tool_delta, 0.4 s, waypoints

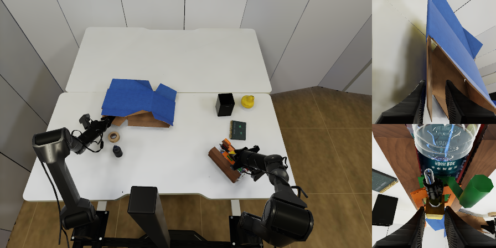R 232 876 413, -39 75 53, -79 2 -61, 22. L -346 938 634, 43 28 86, 62 -78 -6, 23. Camera 997, 2 84 54, 100 -3 0

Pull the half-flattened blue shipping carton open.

R507500504499501501516 L498494502501500497501
